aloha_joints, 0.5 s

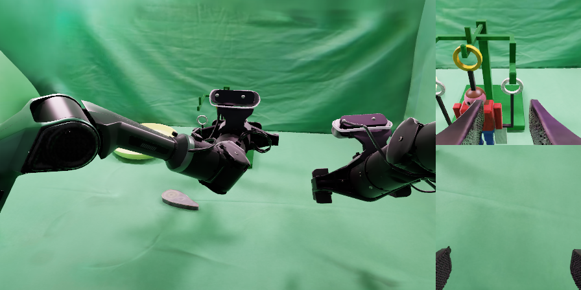R joints 8 70 -32 23 13 -27, 312 -229 128, 67 19 -72, 27 -96 0, 99. L joints -52 126 -88 -76 -56 53, 471 -24 156, 98 4 -20, 4 -100 -2, 39. Camera -273 -99 511, 87 14 -47, 16 -99 0
[-0.899, 2.206, -1.531, -1.327, -0.971, 0.932, 0.39, 0.142, 1.223, -0.566, 0.405, 0.220, -0.478, 0.99]

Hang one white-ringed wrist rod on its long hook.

[-0.888, 2.219, -1.551, -1.305, -0.940, 0.930, 0.40, 0.142, 1.223, -0.566, 0.405, 0.220, -0.478, 1.00]
